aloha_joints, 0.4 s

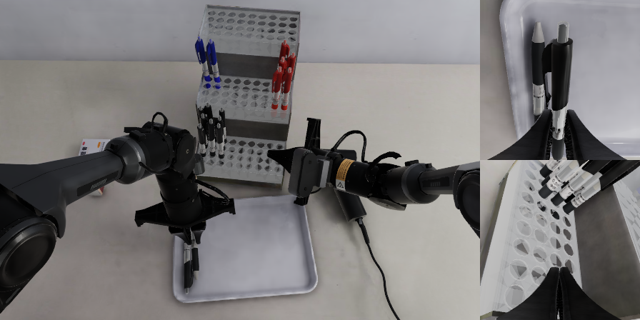R joints 14 127 -56 -57 -49 -24, 423 -36 75, 45 80 -38, 74 -11 66, 0. L joints -30 113 -68 -13 60 -31, 255 111 62, -22 -8 -97, 15 -99 5, 9. Camera 12 5 718, 52 4 -85, 4 -100 -2
[-0.519, 1.977, -1.182, -0.233, 1.051, -0.535, 0.09, 0.244, 2.220, -0.985, -0.994, -0.863, -0.417, 0.00]

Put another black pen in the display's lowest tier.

[-0.504, 1.824, -1.025, -0.156, 0.706, -0.451, 0.00, 0.244, 2.229, -0.978, -1.004, -0.848, -0.408, 0.00]
